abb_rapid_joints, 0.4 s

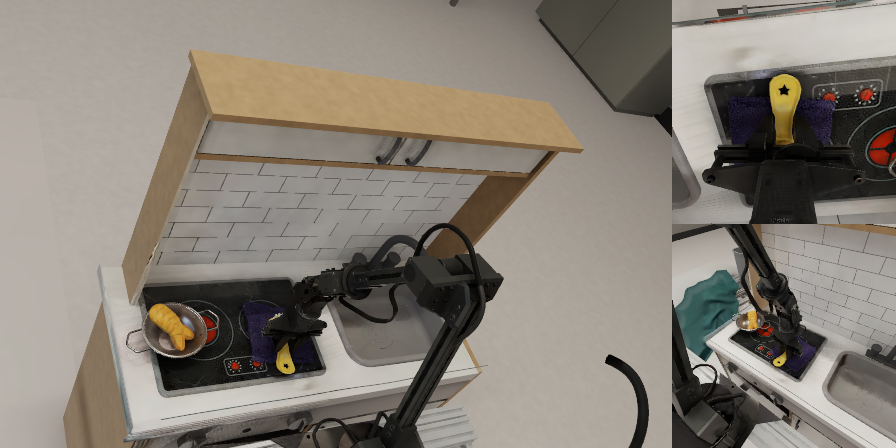R joints 1 14 45 2 30 5, 239 7 82, 2 0 -100, 9 100 0, 19. Camera -203 498 912, 54 -54 -65, -34 -84 42
MoveAbsJ [1.2,14.4,44.6,2.2,30.2,4.6], vmax, fine, tool0;
g_MoveTo 19.4;

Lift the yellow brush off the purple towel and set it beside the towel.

MoveAbsJ [1.1,12.2,44.7,2.2,32.7,4.6], vmax, fine, tool0;
g_MoveTo 0.0;
